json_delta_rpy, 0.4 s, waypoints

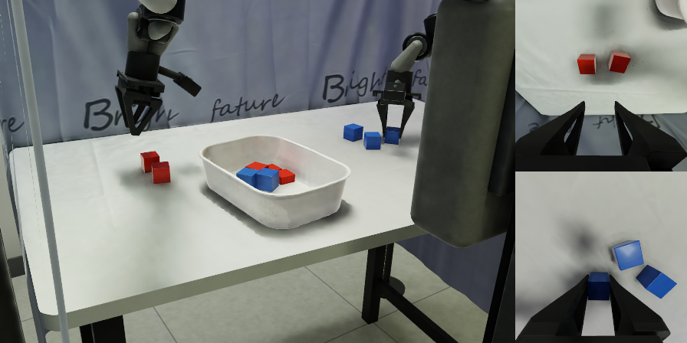R 400 -268 26, -15 18 -97, 77 64 0, 31. L 510 281 102, 3 24 -97, -99 11 0, 47. Camera -378 548 390, 79 -47 -39, -51 -86 0

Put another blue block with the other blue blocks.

{"right": {"position": {"x": 0.2, "y": 0.6, "z": 5.1}, "rotation": {"roll": 0.1, "pitch": 0.1, "yaw": -0.2}, "grip": 0.47}, "left": {"position": {"x": 0.1, "y": 0.3, "z": -0.3}, "rotation": {"roll": 0.1, "pitch": -0.1, "yaw": 0.2}, "grip": 0.53}}
